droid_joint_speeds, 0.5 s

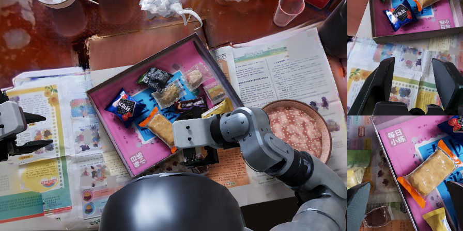R joints -37 -37 31 -37 -4 56 72, 191 -15 82, -4 65 -76, 100 6 0, 81. L joints -3 77 25 -3 -26 20 -90, 219 246 154, 18 -65 -74, -96 -28 2, 41. Camera 111 7 713, 21 -1 -98, -6 -100 0

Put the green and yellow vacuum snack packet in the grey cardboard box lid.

[0.36, -0.26, 0.00, -0.29, 0.07, -0.39, 0.06, 0.00, 0.00, 0.00, 0.00, 0.00, 0.00, 0.00, 0.00, 0.50]
